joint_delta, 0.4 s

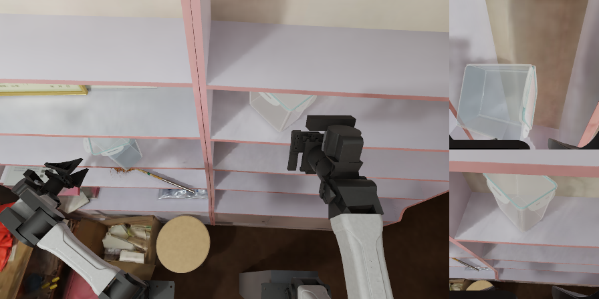R joints 1 71 73 -41 -1 -1, 338 -221 837, 77 2 -64, 3 -100 0, 74. L joints 55 167 102 28 67 -57, 429 543 490, 93 -26 -24, 23 -5 97, 66. Camera 52 -3 1465, 43 -1 -90, 2 -100 2

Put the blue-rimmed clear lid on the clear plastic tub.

done
